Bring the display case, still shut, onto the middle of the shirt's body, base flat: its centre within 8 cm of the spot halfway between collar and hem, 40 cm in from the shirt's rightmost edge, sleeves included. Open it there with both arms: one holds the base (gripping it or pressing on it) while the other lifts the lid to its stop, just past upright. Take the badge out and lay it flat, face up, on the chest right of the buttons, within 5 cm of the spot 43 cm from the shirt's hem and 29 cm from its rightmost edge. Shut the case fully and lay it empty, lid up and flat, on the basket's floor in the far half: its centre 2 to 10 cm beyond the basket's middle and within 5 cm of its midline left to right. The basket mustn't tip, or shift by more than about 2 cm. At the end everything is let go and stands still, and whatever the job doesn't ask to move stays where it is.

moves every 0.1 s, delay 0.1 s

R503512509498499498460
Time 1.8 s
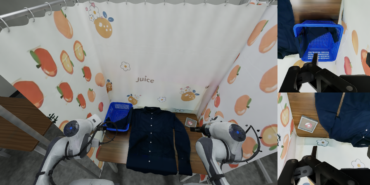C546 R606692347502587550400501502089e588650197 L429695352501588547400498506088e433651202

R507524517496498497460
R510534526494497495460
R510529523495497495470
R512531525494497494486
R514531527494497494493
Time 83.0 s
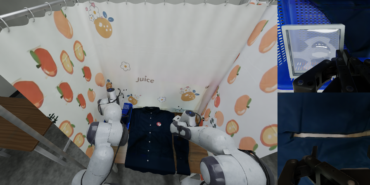C546 R590759366497600500486500401089e587624271 L440761426497600499490499400007e462649319

L504512507
L503510507
L503507507
L503505507501500497493
L504505507501500497493
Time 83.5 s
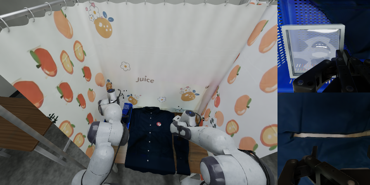C546 R590759366497600500486500401089e587624271 L440763427497600499491499400007e462650320

L504505507501500497493
L503505506
L501503505
L500502504
L500500502
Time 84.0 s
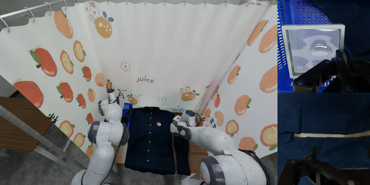C546 R590759366497600500486500401089e587624271 L441765428500600500492500400007e462651320

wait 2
L501499498
L500499498
L500499498
L500499498
L500499498
L500499498
L500499498
L500513499
L500524499
L499527500
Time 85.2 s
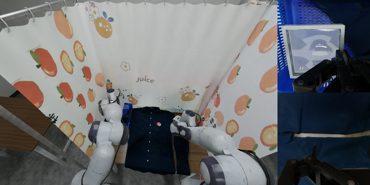C546 R590759366497600500486500401089e587624271 L441766429500600500491500400007e462652321

L497531501
L496530503
L497526504
L498519505
L498515506
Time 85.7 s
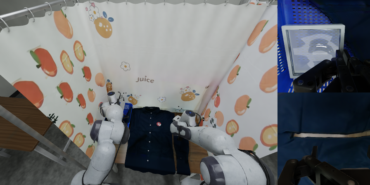C546 R590759366497600500486500401089e587624271 L441775428501600499491499400007e463656324

L498513507
L498512508
L498511508
L498511508
L498512508
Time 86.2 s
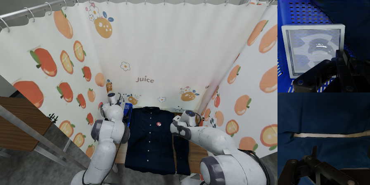C546 R590759366497600500486500401089e587624271 L441779428501600499491499400007e463658326

L498513508
L498511508
L498508507
L498505507
L499504507
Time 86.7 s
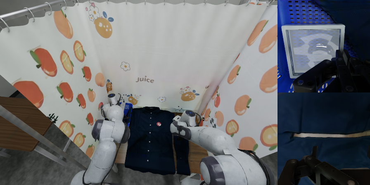C546 R590759366497600500486500401089e587624271 L441781429501600499491499400007e463659327

L499503506
L499503506
L499504505
L499503503
L499502502
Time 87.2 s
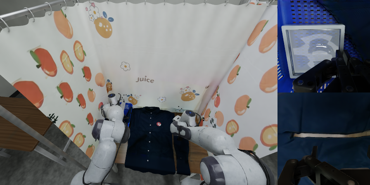C546 R590759366497600500486500401089e587624271 L441782430500600500491500400007e463660328

hold
hold
hold
hold
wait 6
L501498499499500500514
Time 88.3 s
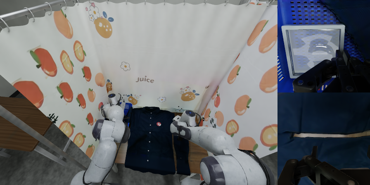C546 R590759366497600500486500401089e587624271 L440782430500600500491500400007e463661328

L501497499499500500508
L501490499499500500508
L500484498
L500470497
L499457495
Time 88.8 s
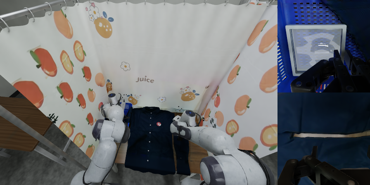C546 R590759366497600500486500401089e587624271 L441781432500600501490501400015e463660327

L498446492
L498440490
L498437484498500502540
L499437480497499502540
L499436474497498503540
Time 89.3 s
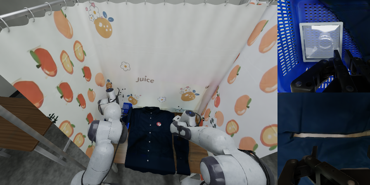C546 R590759366497600500486500401089e587624271 L441761433502600502488503401028e460652322

L498436469497497503540
L498455471497497503540
L499474475497497502535
L498491479497497502523
L496501483497498503510
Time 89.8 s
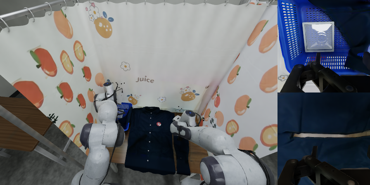C546 R590759366497600500486500401089e587624271 L441744429503600503488503401083e457643314

L496503486497498504500
L496501488497498504500
L498498491498498503500
L499496493
L499496495
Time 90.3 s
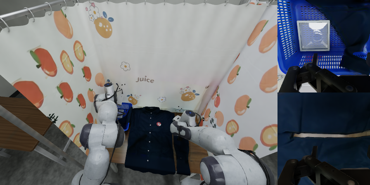C546 R590759366497600500486500401089e587624271 L440746426500600500490500401089e458643313

L499496497
L499498498
hold
hold
hold
